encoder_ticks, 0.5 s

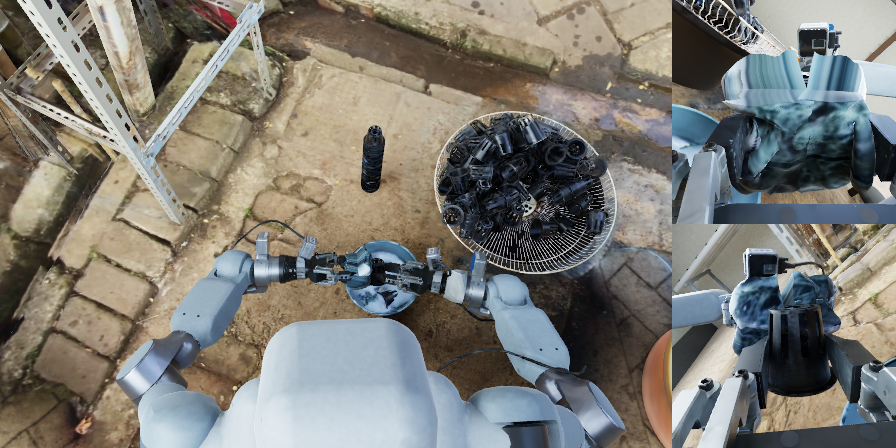R joints -59 55 1 66 52 -5 -69, 384 -92 237, 26 96 -7, 73 -24 -64, 40. L joints 39 -65 19 -52 -53 9 74, 393 -50 242, -2 -100 0, -72 2 69, 64. Camera -4 2 1545, 36 0 -93, -4 -100 -2
1373,2669,2064,2799,2636,1993,1261,40,2496,1304,2266,1453,1447,2146,2889,64

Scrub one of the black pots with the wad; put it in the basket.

1374,2672,2051,2790,2651,2023,1261,0,2467,1317,2297,1438,1418,2180,2876,24
